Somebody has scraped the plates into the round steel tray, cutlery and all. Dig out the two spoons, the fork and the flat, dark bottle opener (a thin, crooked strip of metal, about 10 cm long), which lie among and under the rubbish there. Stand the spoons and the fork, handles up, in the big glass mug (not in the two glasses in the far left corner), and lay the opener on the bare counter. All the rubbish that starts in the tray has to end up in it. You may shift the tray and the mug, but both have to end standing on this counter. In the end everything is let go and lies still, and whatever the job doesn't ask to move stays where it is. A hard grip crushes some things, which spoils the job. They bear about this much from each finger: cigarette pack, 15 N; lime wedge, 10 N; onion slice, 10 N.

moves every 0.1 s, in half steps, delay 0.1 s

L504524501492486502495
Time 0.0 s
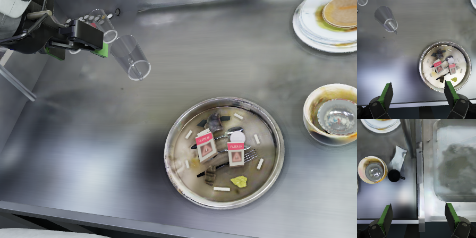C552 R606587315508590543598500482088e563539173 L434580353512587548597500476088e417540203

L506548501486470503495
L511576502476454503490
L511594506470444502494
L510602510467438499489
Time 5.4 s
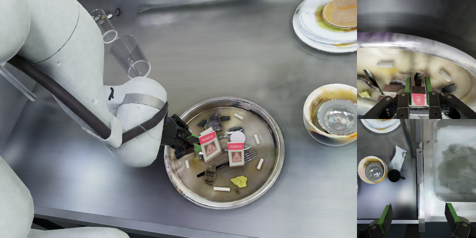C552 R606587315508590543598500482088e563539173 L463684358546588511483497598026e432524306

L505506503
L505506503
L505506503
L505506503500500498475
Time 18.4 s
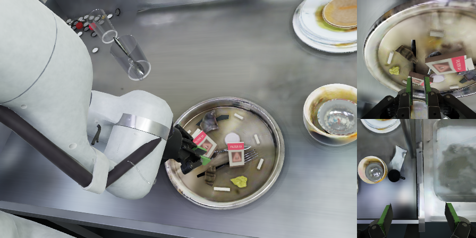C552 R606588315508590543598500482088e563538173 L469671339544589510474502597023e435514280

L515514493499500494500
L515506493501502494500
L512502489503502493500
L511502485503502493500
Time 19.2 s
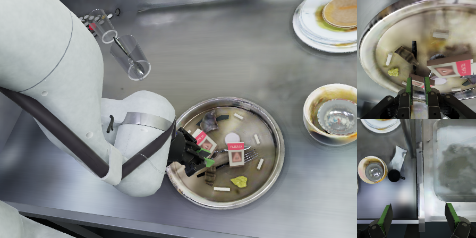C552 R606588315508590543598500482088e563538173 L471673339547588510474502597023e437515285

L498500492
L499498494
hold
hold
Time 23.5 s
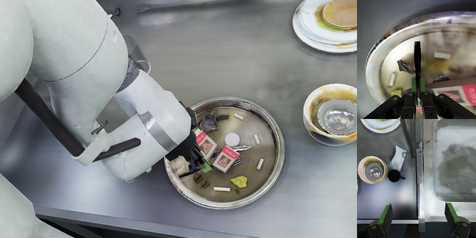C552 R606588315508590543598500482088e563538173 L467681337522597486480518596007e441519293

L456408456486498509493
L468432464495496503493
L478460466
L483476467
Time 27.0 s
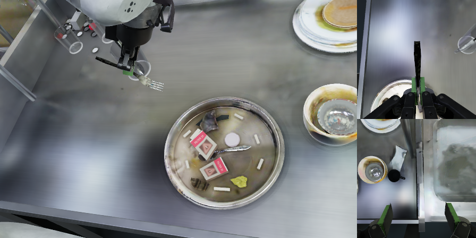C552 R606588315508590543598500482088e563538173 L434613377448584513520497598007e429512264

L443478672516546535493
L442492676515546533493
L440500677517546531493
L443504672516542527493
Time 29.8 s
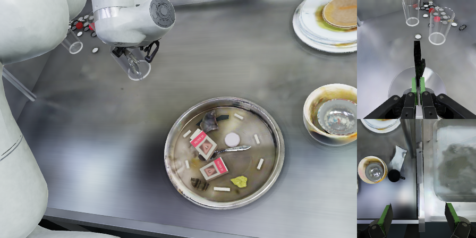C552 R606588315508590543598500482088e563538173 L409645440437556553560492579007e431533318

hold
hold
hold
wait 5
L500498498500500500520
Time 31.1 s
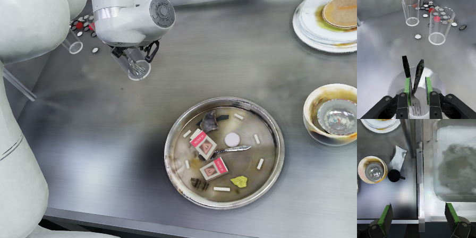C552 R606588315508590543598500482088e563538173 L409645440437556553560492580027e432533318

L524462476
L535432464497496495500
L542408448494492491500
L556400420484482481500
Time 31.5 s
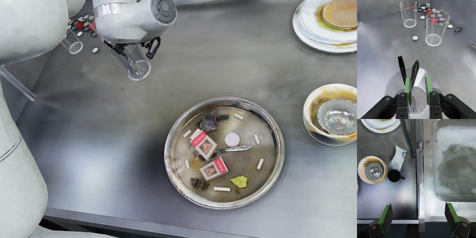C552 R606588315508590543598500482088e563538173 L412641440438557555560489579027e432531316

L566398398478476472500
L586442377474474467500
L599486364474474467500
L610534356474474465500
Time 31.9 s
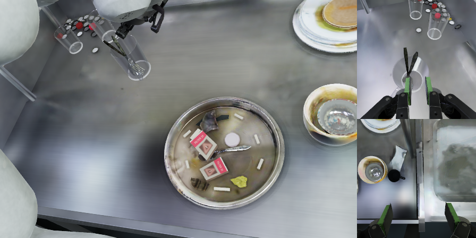C552 R606588315508590543598500482088e563538173 L423628432443569544549485586027e433524305

L618560354472474465500
L619570358474474465500
L617566360478474464500
L616562362480472463500
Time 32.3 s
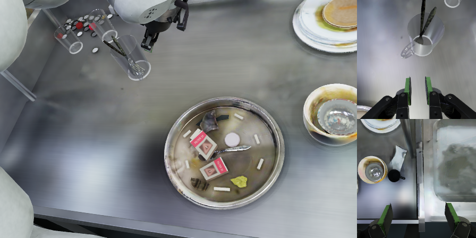C552 R606588315508590543598500482088e563538173 L442635415453583530535486592027e435521300

L615558361484472463500
L618556364485472460500
L618558366487472460500
L615566369489472457500
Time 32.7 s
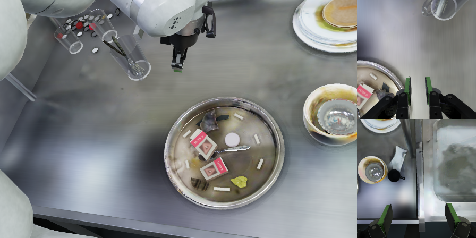C552 R606588315508590543598500482088e563538173 L461646399467592519520487597027e437520298

L612576374490470455500
L597592389492470455500
L581604403492470455500
L553600431494476462500
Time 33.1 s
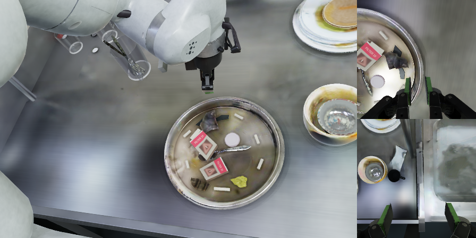C552 R606588315508590543598500482088e563538173 L478657384487598514504487599027e439520297

L533594456494480471500
L517566474492486483500
L507540486494490489500
L504518489495492495500
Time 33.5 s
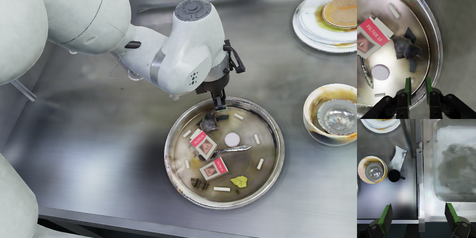C552 R606588315508590543598500482088e563538173 L484669378499599512495488599027e440523302

L504506491495494495500
L504504491495496497500
L504504491495496497500
L504504491
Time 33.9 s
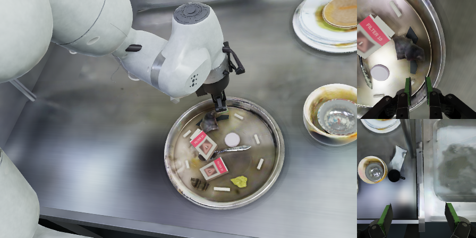C552 R606588315508590543598500482088e563538173 L484670378500599511492489599027e440523303

L502504491
L501504494
L497504495
L495504495
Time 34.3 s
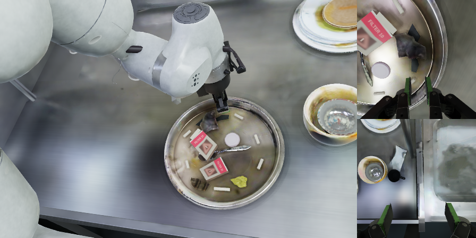C552 R606588315508590543598500482088e563538173 L485670377501599511491489599027e440524303

L495504497
L497502497
hold
hold
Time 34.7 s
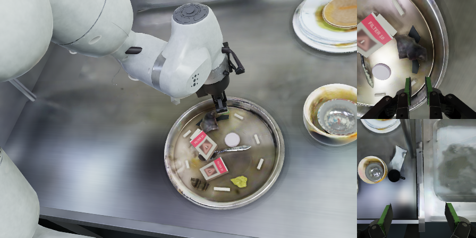C552 R606588315508590543598500482088e563538173 L484671377501600510491490599027e440524304

hold
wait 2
L502516500500506500500
L506532499500512502500
L506548501500510502500
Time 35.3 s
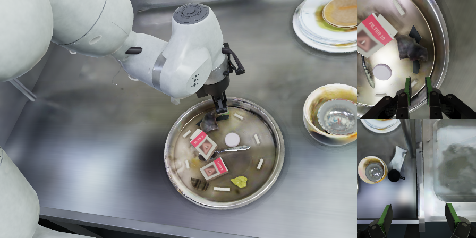C552 R606588315508590543598500482088e563538173 L484671377501600509493491599027e440524304

L507554505502508500500
L507546513504506499500
L500538518506506501500
L494530522506504501500
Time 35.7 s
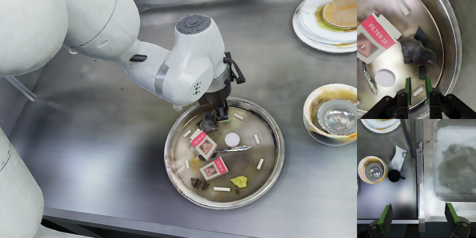C552 R606588315508590543598500482088e563538173 L484678374501600507495493600027e441526308

L495522524506504501500
L496518521506504501500
L496518521508504500500
L494518522508504500500
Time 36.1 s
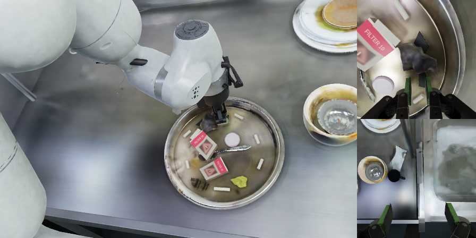C552 R606588315508590543598500482088e563538173 L482681375501600507495493600027e441528310

L496520521506504501500
L502522518506504501500
L503518516507506503500
L505518515507504503500
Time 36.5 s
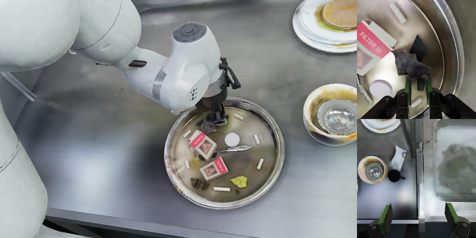C552 R606588315508590543598500482088e563538173 L481682375501600507495493600027e441529311

L505518515506504501500
L505518515
L505518513
L505518513
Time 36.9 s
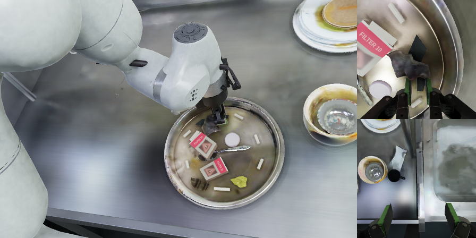C552 R606588315508590543598500482088e563538173 L481682376501600508496492600027e442529311

L504518511
L504516509
L506514509
L506514509
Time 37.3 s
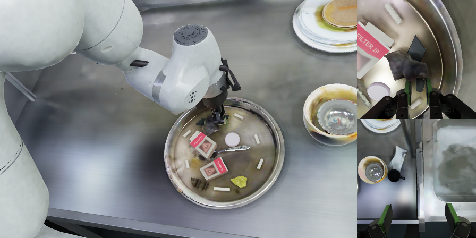C552 R606588315508590543598500482088e563538173 L481682376501600509497491600027e442529311

L506514509
L506514509
L506514509
L506514509
L506514509
L506514509
L506514509
L506514509
L506508507
L506500507
L506500507500500500473
L506502507500500500473
L506502507500500500475
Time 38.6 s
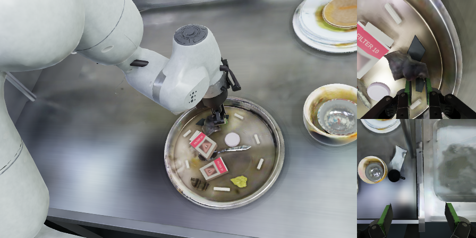C552 R606588315508590543598500482088e563538173 L481682377501600510497490599021e442529311

L503502503500500500484
L503502503500500500484
L503502503500500500484
L503502503
L503502503
L503502503
hold
L516488499499500488490
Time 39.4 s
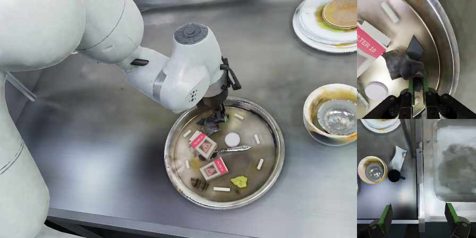C552 R606588315508590543598500482088e563538173 L482682377501599510497490599016e442529312

L532474497500502473490
L547462500502502461490
L548454504502504454490
L539446502503504458490
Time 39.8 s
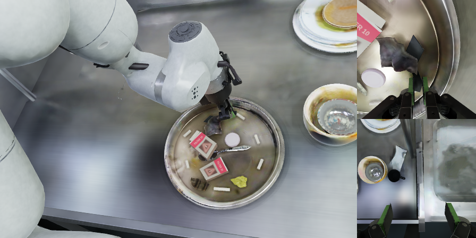C552 R606588315508590543598500482088e563538173 L489680378514599509497491600016e436530313

L534442497503504465490
L524432489502502483490
L519424482502500498490
L507444476501502506490
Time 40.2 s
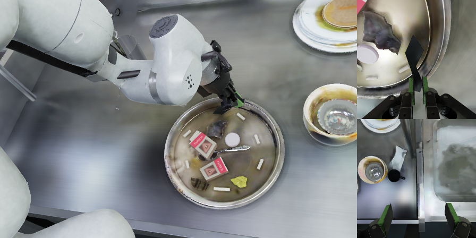C552 R606588315508590543598500482088e563538173 L496671381531594510496491599016e425530315

L493458475502502510490
L479470478502502510490
L473480479500500510490
L473484477500500510490
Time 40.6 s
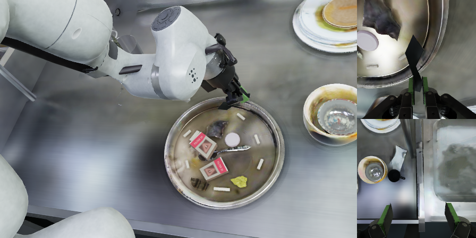C552 R606588315508590543598500482088e563538173 L499667380532594510497490599016e425528312

L473484479500500510490
L476482483502500508490
L480478492506500507490
L486478501507500505490
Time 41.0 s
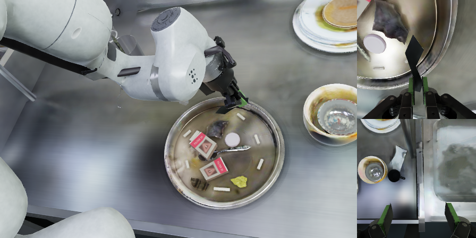C552 R606588315508590543598500482088e563538173 L497668377530595508496493600016e426527311

L491480506507500505490
L498486509
L502494508
L501502506
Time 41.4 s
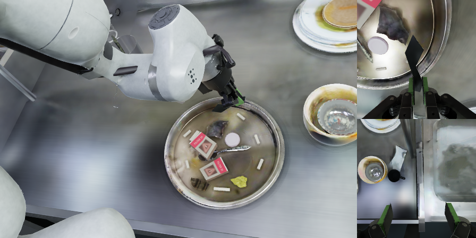C552 R606588315508590543598500482088e563538173 L495665377528596511497490599016e428524307

L501508504
L501508504
L503508503
L507506503
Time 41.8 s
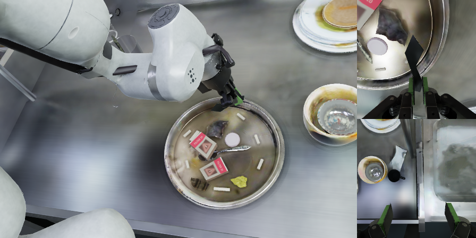C552 R606588315508590543598500482088e563538173 L495665377527596511497489599016e428524306

L507506503
L507504503
L507504503
L507504503
L508500527498500502490
L508496554498498509490
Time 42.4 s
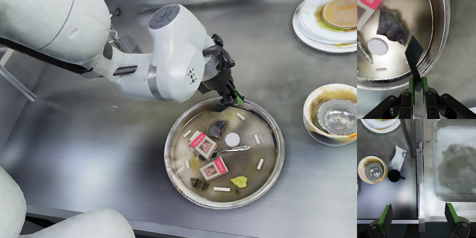C552 R606588315508590543598500482088e563538173 L495665377527596511497489599016e429524306

L509488598498498521490
L512484632498498529490
L515486656497498535490
L516496666498498537490
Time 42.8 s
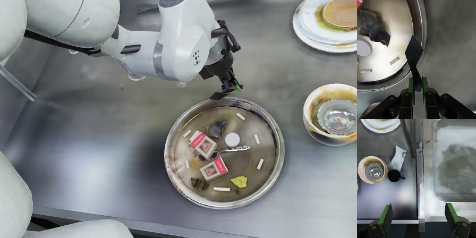C552 R606588315508590543598500482088e563538173 L495663389518598511496490599016e433527310

L510532643499498531490
L505566616499498523490
L498590578497498515490
L493596551498498511490
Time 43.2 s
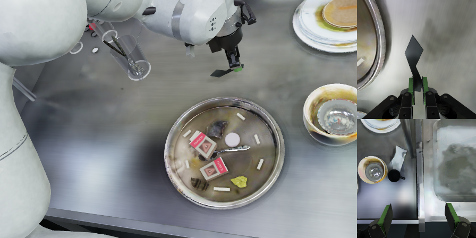C552 R606588315508590543598500482088e563538173 L498665407505599510497490599016e440535319

L491574535500498508490
L492548528501500506490
L496518528505500505490
L495500526505500505490
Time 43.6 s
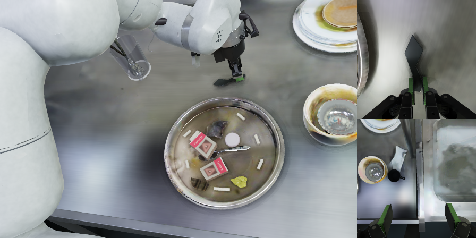C552 R606588315508590543598500482088e563538173 L498678410503600507497493600016e443544326

L495492524507500505490
L494492520505500505490
L492492518505500505490
L491494516505500505490
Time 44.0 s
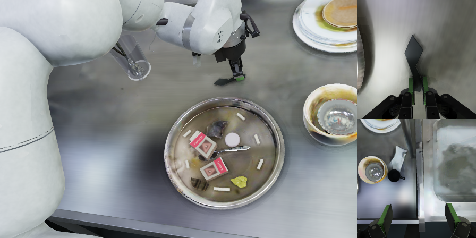C552 R606588315508590543598500482088e563538173 L498679411502600508497492600016e444545327

L493494514
L496498509
L497500503
L498500500
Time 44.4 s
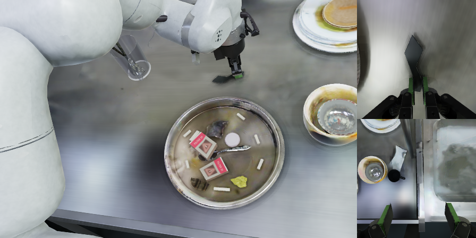C552 R606588315508590543598500482088e563538173 L497678413501599510497490599016e444545327

hold
hold
L500502498498500500515
L500500498500500500515
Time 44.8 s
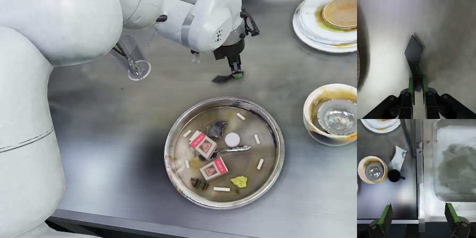C552 R606588315508590543598500482088e563538173 L497678413501599510497490599016e444545327

L500500498500500500515
L500500500500500500507
L499476496
L499452494
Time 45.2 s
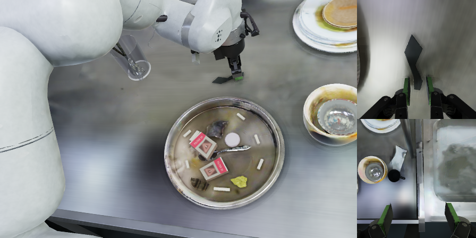C552 R606588315508590543598500482088e563538173 L497678413501599510497490599031e444544327

L501410477498500502500
L501372459497500505500
L505372411497502513500
L508388365494502518500
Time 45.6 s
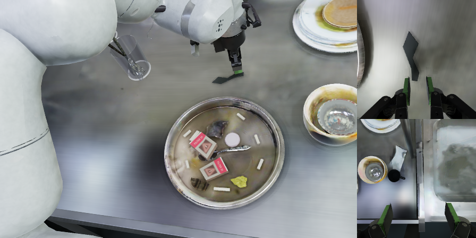C552 R606588315508590543598500482088e563538173 L498669413498599511498489599031e444541323

L509434324493502524500
L509468304492502528500
L502492301493504532495
L495500309495504534495
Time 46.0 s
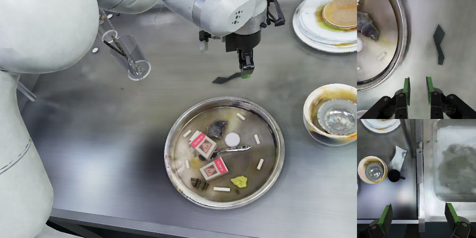C552 R606588315508590543598500482088e563538173 L503659392486599507500493600031e447531311

L491506318495504536495
L488510322496504538500
L483526338496506540500
L480542353496506540500
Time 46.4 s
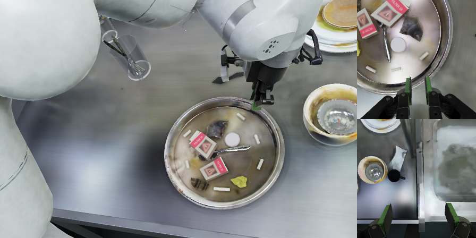C552 R606588315508590543598500482088e563538173 L505662366467594504502496600026e453528304

L474552397497506531500
L474562436497504523500e547522500
L475550471495502513500e533520503
L477534489495502507500
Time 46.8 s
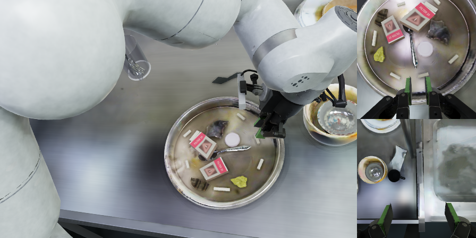C552 R606588315508590543598500482088e563538173 L504668351452588505505497600026e460529301

L489516494
L497504495
L501502494
L500502492
